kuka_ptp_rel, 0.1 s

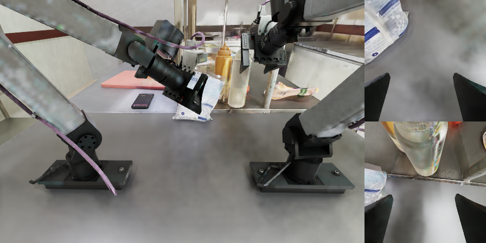R joints 6 60 47 -22 -2 1, 319 -220 183, 82 12 -56, 12 -99 -5, 87. L joints -53 67 36 -8 0 0, 197 1 103, 47 -62 -62, -79 -61 1, 86. Camera -318 4 339, 86 4 -50, 3 -100 -2

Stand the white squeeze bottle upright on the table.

R: PTP_REL {A1 0.19, A2 0.10, A3 0.05, A4 -0.02, A5 0.27, A6 0.07}
L: PTP_REL {A1 0.02, A2 -0.05, A3 -0.13, A4 0.18, A5 0.07, A6 0.14}
L: GRIP(87.0)
